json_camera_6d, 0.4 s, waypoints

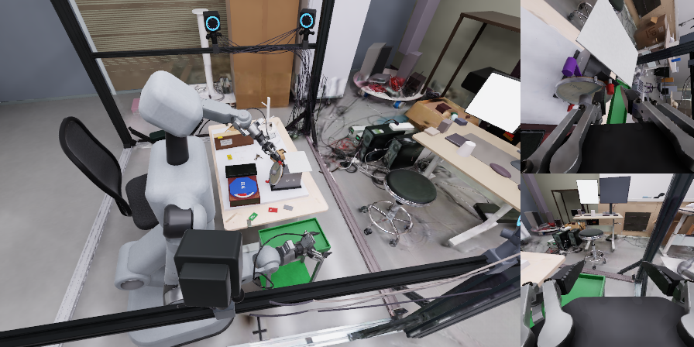R 293 310 1057, 89 -5 46, 37 66 -65, 100. L 104 -73 1307, 64 74 21, 42 -10 -90, 26. Camera 1070, 1 -71 -71
{"right": {"position": [0.293, 0.310, 1.057], "rotation": [0.266, -0.750, -0.606, 0.373, 0.659, -0.653], "gripper": 0.100}, "left": {"position": [0.104, -0.073, 1.307], "rotation": [0.641, -0.669, 0.375, 0.420, -0.104, -0.902], "gripper": 0.026}}

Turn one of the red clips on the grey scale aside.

{"right": {"position": [0.293, 0.310, 1.057], "rotation": [0.266, -0.750, -0.606, 0.373, 0.659, -0.653], "gripper": 0.100}, "left": {"position": [0.105, -0.070, 1.309], "rotation": [0.641, -0.671, 0.372, 0.422, -0.096, -0.901], "gripper": 0.000}}
